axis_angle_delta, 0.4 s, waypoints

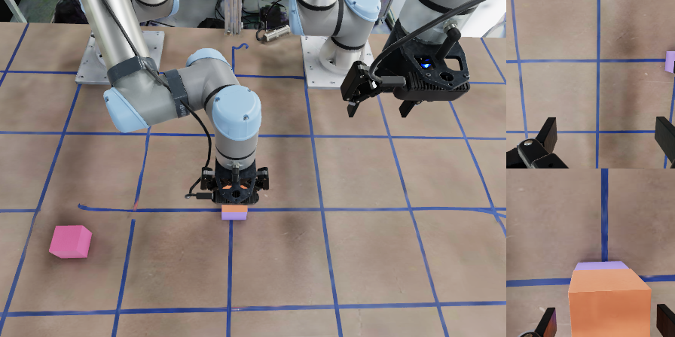R 549 4 96, 0 0 -100, 1 -100 0, 86. L 525 245 366, 0 0 -100, 0 -100 0, 86. Camera 883 -2 795, -50 6 -86, 3 100 6

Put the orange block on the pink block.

right position: 0.0 -0.1 -0.2; gripper: 1.6
left position: 0.0 0.0 0.0; rotation: 0.59 -0.79 0.16 0.1; gripper: 8.6
